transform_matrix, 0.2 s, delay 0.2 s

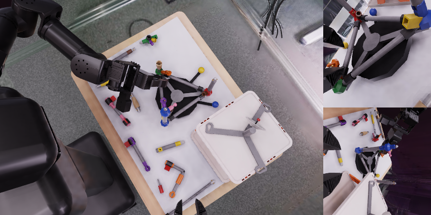R 297 -303 272, 44 77 -46, 87 -49 0, 39. L 462 117 110, 64 -14 -75, -33 84 -43, 35. Camera 270 -193 1102, 13 21 -97, 85 -53 0
right matrix: 0.225 0.870 0.439 0.297 0.402 -0.493 0.772 -0.303 0.888 0.003 -0.461 0.272; gripper: 0.039
left matrix: -0.694 -0.328 0.641 0.462 -0.525 0.840 -0.139 0.117 -0.493 -0.433 -0.755 0.110; gripper: 0.035

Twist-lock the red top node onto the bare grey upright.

right matrix: 0.225 0.870 0.439 0.297 0.402 -0.493 0.772 -0.303 0.888 0.003 -0.460 0.272; gripper: 0.040
left matrix: -0.545 -0.570 0.615 0.425 -0.743 0.668 -0.040 0.139 -0.389 -0.479 -0.787 0.089; gripper: 0.034
